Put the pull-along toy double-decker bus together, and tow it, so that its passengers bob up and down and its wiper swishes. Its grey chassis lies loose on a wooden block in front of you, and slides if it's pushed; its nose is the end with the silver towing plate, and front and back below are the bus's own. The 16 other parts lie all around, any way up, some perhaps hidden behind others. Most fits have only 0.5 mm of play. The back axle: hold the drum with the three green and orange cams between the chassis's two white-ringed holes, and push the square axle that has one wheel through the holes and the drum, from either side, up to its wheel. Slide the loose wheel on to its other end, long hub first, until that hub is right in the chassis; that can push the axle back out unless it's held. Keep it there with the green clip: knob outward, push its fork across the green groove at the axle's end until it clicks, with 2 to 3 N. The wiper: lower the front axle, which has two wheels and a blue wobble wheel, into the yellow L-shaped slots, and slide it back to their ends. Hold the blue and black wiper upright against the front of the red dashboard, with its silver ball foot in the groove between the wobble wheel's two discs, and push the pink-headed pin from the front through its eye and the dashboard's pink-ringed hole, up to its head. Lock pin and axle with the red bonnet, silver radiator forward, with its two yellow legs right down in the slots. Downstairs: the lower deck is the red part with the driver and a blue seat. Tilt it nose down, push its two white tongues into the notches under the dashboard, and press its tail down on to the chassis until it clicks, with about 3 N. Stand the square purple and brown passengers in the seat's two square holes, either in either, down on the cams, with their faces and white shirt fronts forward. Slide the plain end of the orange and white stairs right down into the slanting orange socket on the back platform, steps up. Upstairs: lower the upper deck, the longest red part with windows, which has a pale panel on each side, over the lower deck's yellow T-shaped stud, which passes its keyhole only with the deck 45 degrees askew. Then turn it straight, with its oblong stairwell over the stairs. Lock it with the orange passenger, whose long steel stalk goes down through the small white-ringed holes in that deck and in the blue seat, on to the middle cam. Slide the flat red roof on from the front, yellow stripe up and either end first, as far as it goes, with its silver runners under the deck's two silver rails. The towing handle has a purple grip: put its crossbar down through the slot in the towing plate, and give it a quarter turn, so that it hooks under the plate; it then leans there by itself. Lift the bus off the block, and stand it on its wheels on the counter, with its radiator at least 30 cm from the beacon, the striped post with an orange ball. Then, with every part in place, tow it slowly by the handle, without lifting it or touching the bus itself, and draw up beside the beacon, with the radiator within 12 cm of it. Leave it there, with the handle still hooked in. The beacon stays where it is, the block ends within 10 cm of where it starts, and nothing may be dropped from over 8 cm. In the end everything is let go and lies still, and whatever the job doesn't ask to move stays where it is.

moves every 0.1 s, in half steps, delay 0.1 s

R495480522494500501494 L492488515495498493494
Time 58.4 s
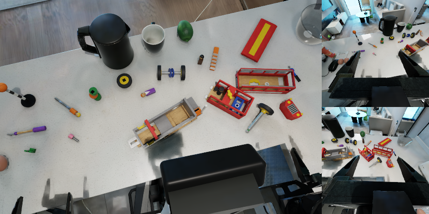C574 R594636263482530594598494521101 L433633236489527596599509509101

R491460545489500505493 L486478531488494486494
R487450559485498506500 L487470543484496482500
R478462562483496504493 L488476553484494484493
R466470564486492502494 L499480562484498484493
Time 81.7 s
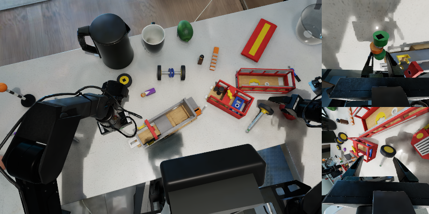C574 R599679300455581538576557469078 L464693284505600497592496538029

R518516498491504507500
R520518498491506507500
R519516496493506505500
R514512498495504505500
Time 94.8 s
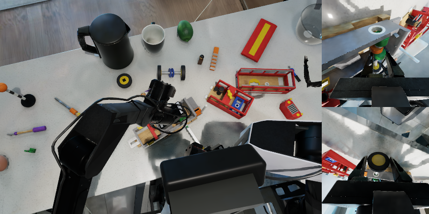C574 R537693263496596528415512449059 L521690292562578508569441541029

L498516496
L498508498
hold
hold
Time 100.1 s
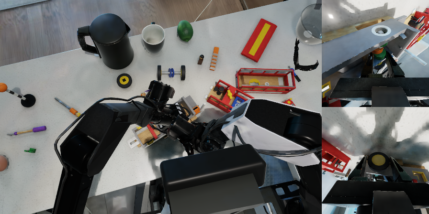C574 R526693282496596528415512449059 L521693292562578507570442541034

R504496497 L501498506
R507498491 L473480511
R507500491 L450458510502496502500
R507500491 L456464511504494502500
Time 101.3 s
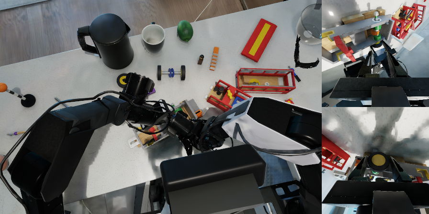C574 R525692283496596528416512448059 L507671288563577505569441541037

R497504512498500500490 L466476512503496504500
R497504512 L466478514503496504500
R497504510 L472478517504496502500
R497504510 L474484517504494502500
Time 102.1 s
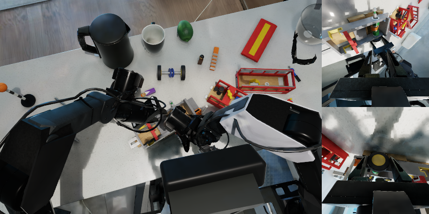C574 R524692286497596527416512447059 L502664288563577505569440540037

R492504517 L486502514504496502500
R492504513 L486504514503496504500
R495504507 L491502511
R498504504 L495500507
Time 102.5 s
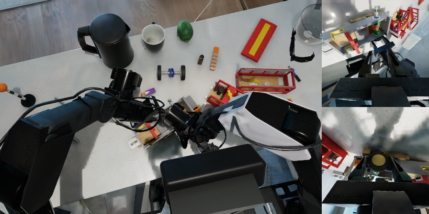C574 R523692288497596527416512447059 L501664289562578506570441541037

R498504504 L498500504
R498504504
R498504504
hold
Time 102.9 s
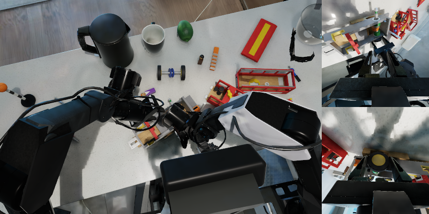C574 R523692288497596527416512447059 L500664290562578507570441541037

hold
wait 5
L485514510513504506500
L469526522527508513500
L459532525528508515507
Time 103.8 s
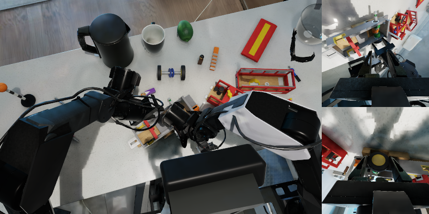C574 R523692288496596527416512448059 L499666292560579511572440535037

L459528525528510515507
L458526527530510516509
L461528525529510514505
L461528525529510514507
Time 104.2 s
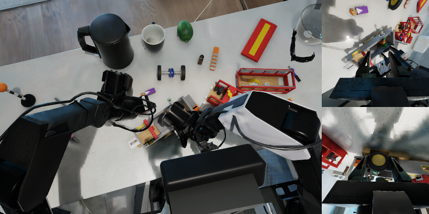C574 R523692288496596527416512448059 L491671297553581525581443515047

L459528525528510515505
L461528525530510516507
L461530525529510514500
L461532524529510514506
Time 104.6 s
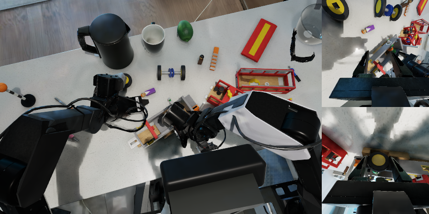C574 R523692288496596527416512448059 L483675304547579539587451496055

L459532525528508515500
L461532524528510515507
L461532524529510514505
L461532524529510514507
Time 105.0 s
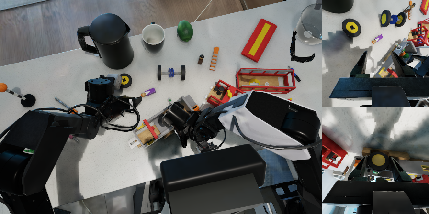C574 R523692288496596527416512448059 L476680310542573554590463479062

L459532523529510514500
L461532524529510514506
L459532523528510515500
L463532520527508513507
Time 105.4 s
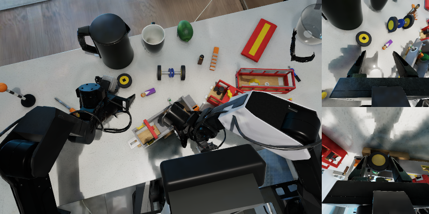C574 R523692288496596527416512448059 L469685316540564566591479464070

L468528518521506511505
L474524513517506508500
L485514506509504505500
L487510505508502503505
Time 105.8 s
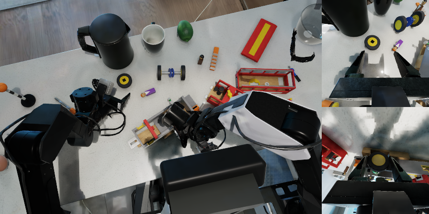C574 R523692288496596527416512448059 L463689320539556573590493458075

L491508507510504503505
L487510508509504505500
L487512507507504505500
L489508511508502503500
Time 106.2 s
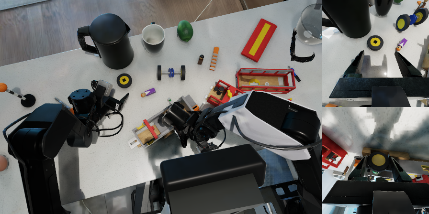C574 R523692288496596527416512448059 L461690321539553575589497455080

L488506513510502503500
L491506509508504503500
L493504505
L498502504
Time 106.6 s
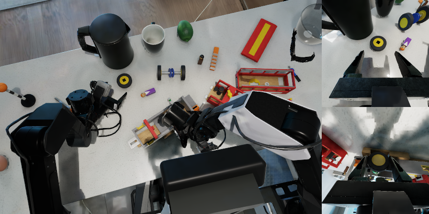C574 R523692288496596527416512448059 L459691323540550577588502453080

hold
hold
hold
L498504502504514497500
L493508505507528493500
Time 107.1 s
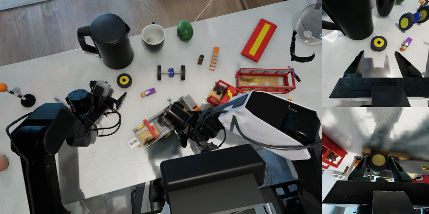C574 R523692288496596527416512448059 L460691323545547576586502449080

L479512510507530491500
L476510513509532489500
L478508513509532489500
L478510513509530491500
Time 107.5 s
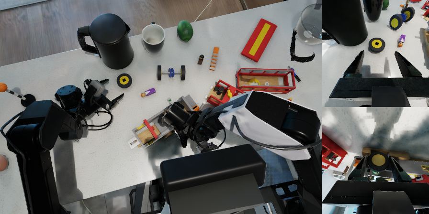C574 R523692288496596527416512448059 L458692324563540567573500431080

L485506510505516495500
L487506510502514496500
L493504507505524493500
L487504510507520493500
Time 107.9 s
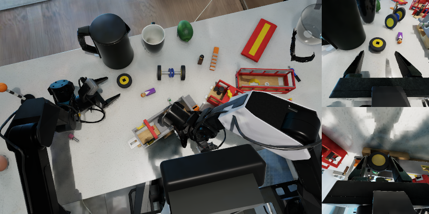C574 R523692288496596527416512448059 L456693325575534557560500420080

L485508510505520495500
L489506507505526493500
L487504510505520493500
L489504509502506498500
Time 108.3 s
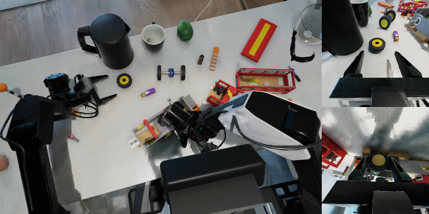C574 R523693288496596527416512448059 L454694326585527544546501411080

L496502503
hold
hold
L523506509
L539508515
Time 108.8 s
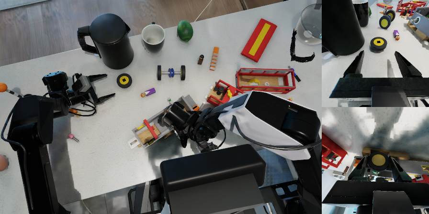C574 R523693288496596527416512448059 L453695327586527544545501411080

L548508516500500498500
L545508513
L533508510
L525506509
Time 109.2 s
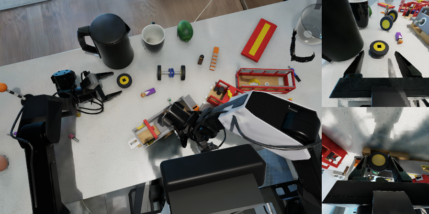C574 R523693288496596527416512448059 L459696330586527544546501411080

L521504509
L519502508500500498500
L515502506
L516502504
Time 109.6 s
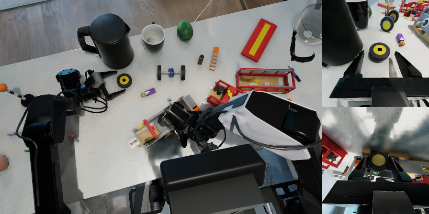C574 R523693288496596527416512448059 L462697332586526545546501411080

L517504506
L519504506
L514502504500500500460
L508500501500500500460
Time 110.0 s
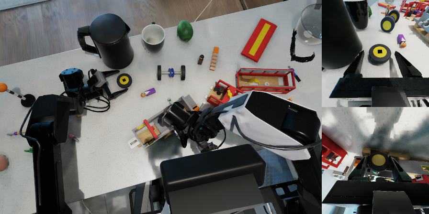C574 R523693288496596527416512448059 L465698333586526545546501411073

L506498501500500500460
L506498499500500498460
L506498499500500498460
L504500498498500500460
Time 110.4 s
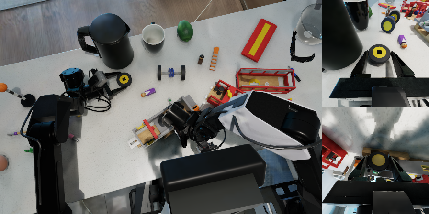C574 R523693288496596527416512448059 L465697333585526545546502411059

hold
hold
hold
hold
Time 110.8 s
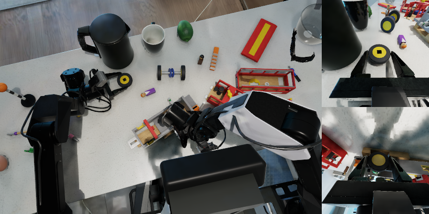C574 R523693288496596527416512448059 L465698333585526545546501411059

R500498496507498489490 L502470498498500500490
R501498494515498478490 L504440498494500499490
R499500490515498478490 L504430500
R495500489515496476490 L514430504486494496490
R497500492518494470490 L524440501470490494490
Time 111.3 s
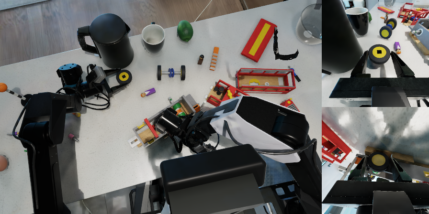C574 R523692289509593537418528450059 L466688333585527545547497412059

R495500493520494466490 L533460494464490494490
R495500493522494468490 L533470494468488496490
R495500495522494468490 L531488490466486498490
R495500493520496466490 L532494486466486496490
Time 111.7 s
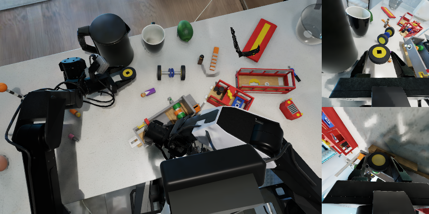C574 R523692289528582550428552455059 L472682332582535545555475420059

R495500493511496479490 L532494486466486496490
R493502493503494492490 L532494488466486498490
R495500493 L531492492468488498490
R495500493 L531490494470488496490
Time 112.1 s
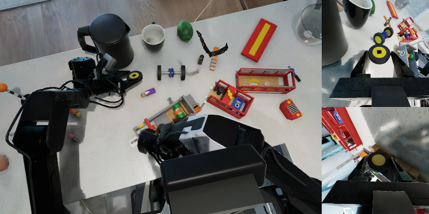C574 R523692289536574557435564458059 L478682330578545543562454436059

R495500493 L531492494468486496490
R495500493 L531492494468484498490
R495500493 L531494492470486498490
R497500494 L531494492470486496490
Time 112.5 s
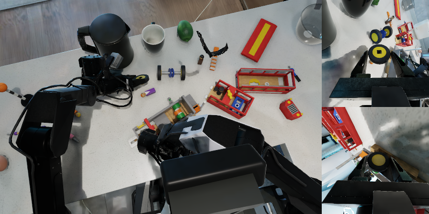C574 R523692289536574557435564458059 L483682328574554540567440457059

L531498492468486496490
L531502490466486498490
L531502490468486498490
L531502490468486498490
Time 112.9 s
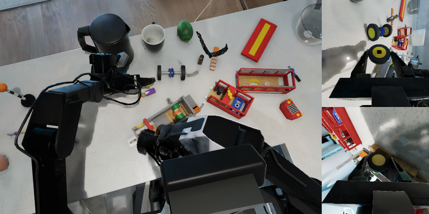C574 R523692289536574557435563458059 L489682326571561534569431480059

L531506490466486498490
L531506492468486498490
L531508492468486498490
L531510490468486498490
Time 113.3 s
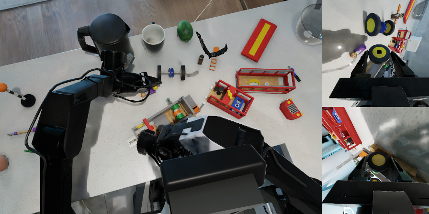C574 R522692289535574557435563458059 L495684323569568526569428506059

L532516488468486500490
L530518487470486500490
L519512492482492500490
L511512495490494501490
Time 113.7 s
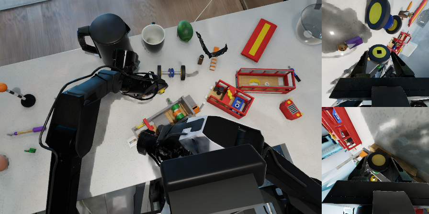C574 R522692289535574557435563458059 L501687320567572516567431529059

L506516497490494501490
L508514497490496501490
L508516497492496501490
L506514497492496501490
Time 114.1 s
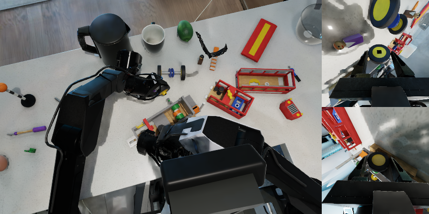C574 R522692289535574557435563458059 L502690320566574514566434536059

L507512495492496501490
L506512497492496501490
L506508499
L504504500
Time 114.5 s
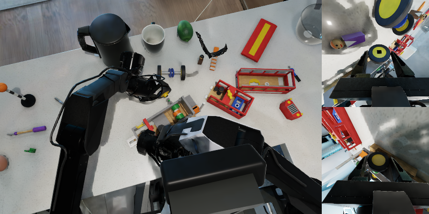C574 R522692289535574557435563458059 L503692319565575512565436541059

hold
hold
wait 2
L498496496
L499494492502498500490
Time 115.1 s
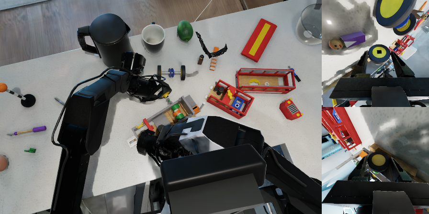C574 R522692289535574557435563458059 L504693318565575511565437541059

L499496494
L500496496
hold
hold
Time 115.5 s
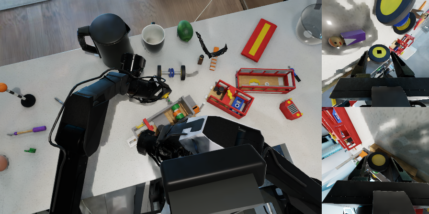C574 R522692289535574557435563458059 L504692317565575512565437542059

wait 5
L496502500
L492504501
L494504501
L496502502
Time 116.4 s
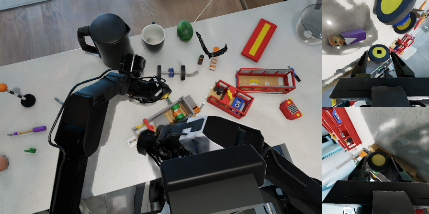C574 R522692289535574557435563458059 L504692317565575512565437542059

L502500498
L507500493
L505500495
L505498495
L505500495
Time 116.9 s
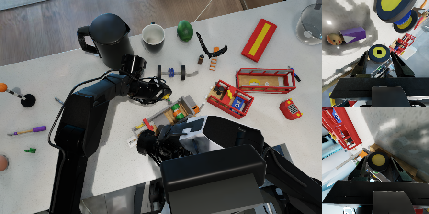C574 R522692289535574557435563458059 L504692316565575512565436542059

L505500493
L505500489
L507500489
L507500489
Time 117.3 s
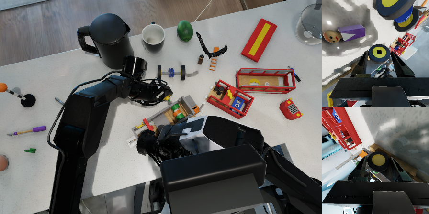C574 R522692289535574557435563458059 L505692315565575513565437542059

L505500493
hold
hold
hold
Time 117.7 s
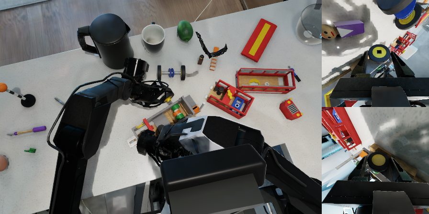C574 R522692289535574557435563458059 L506692314565575512565437541059

R500502504500504500490 L505498493498504498490
R499504506500506500490 L510498483498506498490
R501504506 L510500487
R501502506 L514500484
R501502506 L518498482
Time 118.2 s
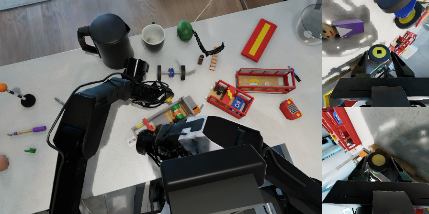C574 R522692288536575555435563458059 L506692314565575512565436541059

R499502506 L519498480
R499502506 L519498478
R499502506 L519498474
R499502506 L523498473496506498490
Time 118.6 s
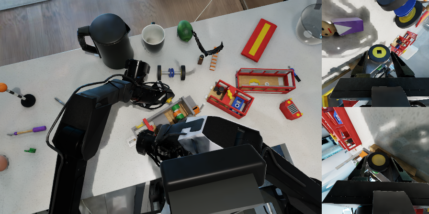C574 R522692288537575555435563458059 L506692313564575514565436540059

R499502506 L526500469496506498490
R499500506 L526500467494506497490
R498500504 L526500465492508497490
R498500504 L526500467493510495490
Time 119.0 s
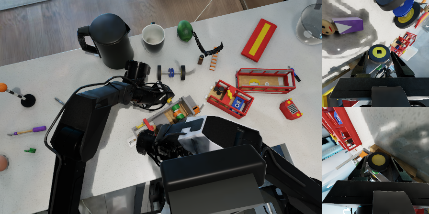C574 R523692288537575555435563458059 L506692313563576516566436540059

R498500504 L526502469493510495490
R498500504 L526500469493508495490
R498500504 L526502469493508495490
R498500504 L526502469493510495490
R498500504 L526502469493508495490
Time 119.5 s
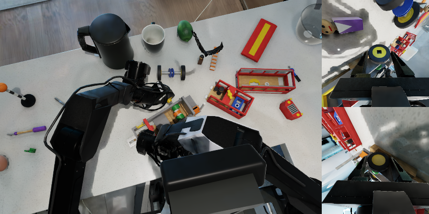C574 R523692288537575555435563458059 L506692313563576516566436540059

R498500504 L526500469493508495490
R498500504 L526502471493508495490
R498500504 L526502471493508495490
R498500504 L526502469493508495490
R498500504 L526502471493508495490
R498500504 L526502471493508495490
R498500504500504500490 L528502465493510495490
R498500504498506498490 L533502460493510495490
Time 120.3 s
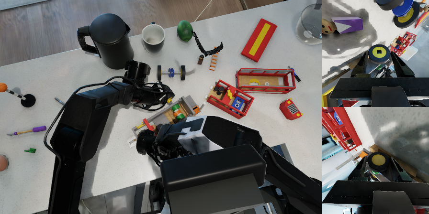C574 R523693288537575555435563459059 L507691313564575516566436540059

R496498503496504498490 L533502460495508495490
R498500504 L524502471496506498490
L510502485
L508500487
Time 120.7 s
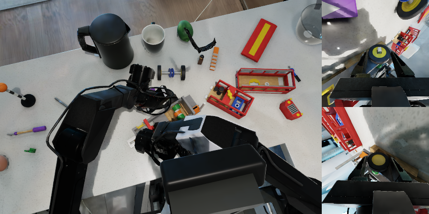C574 R523693289540575553435564459059 L510692309565575513566436539059

L508500487
L508502487
L507502489
L507500489
L507500489
L507500491
L507500491
L507500491
L507498491
L507498491
L507500491
L507500491
R496496500502500502514 L507500493498502500514
R496494498502498502512 L505500495498504500512
R496496498502498502510 L505500495498504500510
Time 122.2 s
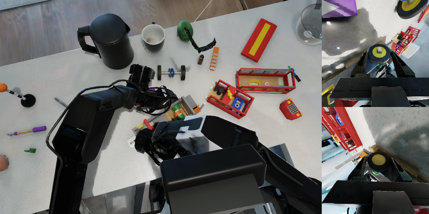C574 R523692289540574554435564459064 L511692307566574511566436539065

R497502492 L490504513
R483478474 L465482510
R469454454496502502500 L439460507502494502500
R475450461489506507500 L415460502503494506500
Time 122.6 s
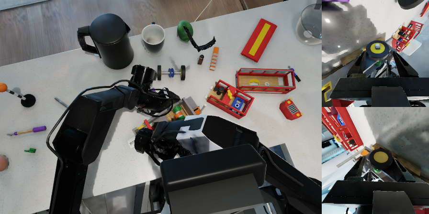C574 R522690288540574553433564461070 L511689305567574508567436538070

R490464479482512512500 L405472507511496511500
R513476495483516508500 L412486512512494514500
R516482502483514508500 L411496505512494516500
R514488500481514508500 L407502501516496516500
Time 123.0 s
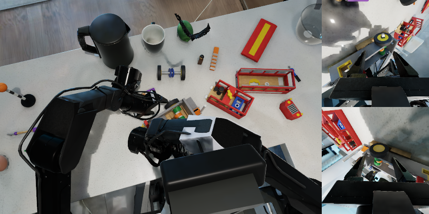C574 R518684285537583543424553462070 L500684300564576508570438534070

R514488504483514510500 L399504500516496516500
R516486504483514510500 L399504500516496518494
R515482506484514512500 L400504498516496518494
R515480506484514512500 L400502498516498518500
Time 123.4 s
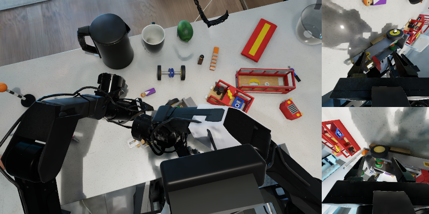C574 R519682286532590530416541465070 L486684295559580511576441527067

R525472507485512510500 L398504496516496520500
R535466510485510506500 L400502496516496518500
R539460515487508507500 L400502494516498518500
R550456518496500498500 L400502496516496518495
